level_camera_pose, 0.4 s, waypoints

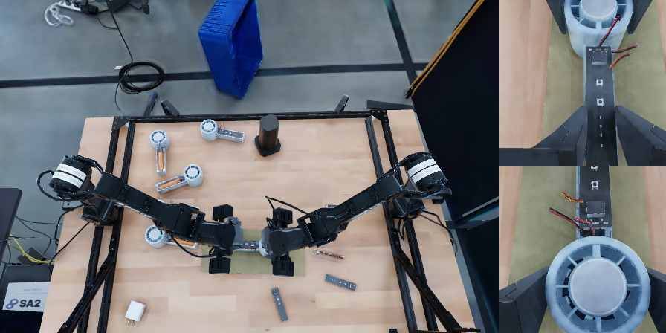R 50 993 203, -56 83 2, 3 0 100, 59. L -44 972 205, 57 82 0, -2 1 -100, 19. Camera 1035, 0 91 42, 100 0 0
R513748301444583502503500600059 L489743301557582500498501400019

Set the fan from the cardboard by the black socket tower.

R512748301444583502503500600043 L490744301557582499498500400006
